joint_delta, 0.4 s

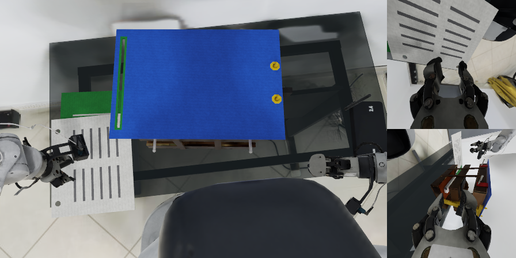R joints 97 -19 -144 -107 -112 41 -53, 213 -302 224, 12 91 -39, 18 37 91, 39. L joints -33 -10 57 -105 28 -44 -42, 285 397 142, -8 -17 -98, -94 -32 13, 36. Camera 185 28 1056, 20 -2 -98, -11 -99 0

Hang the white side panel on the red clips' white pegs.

R500500500500500500500501 L466780459418343569351501
